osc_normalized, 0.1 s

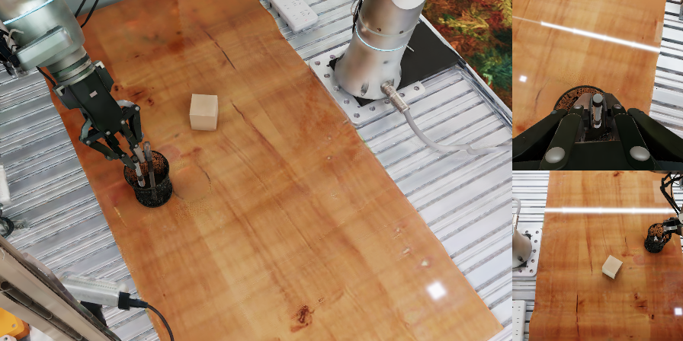R 614 54 168, -16 59 -79, 97 26 0, 10. Camera 649 550 1001, -25 -40 -88, -88 48 3

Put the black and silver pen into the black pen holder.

[-0.003, -0.003, -0.029, 0.000, 0.000, 0.000, 1.00]
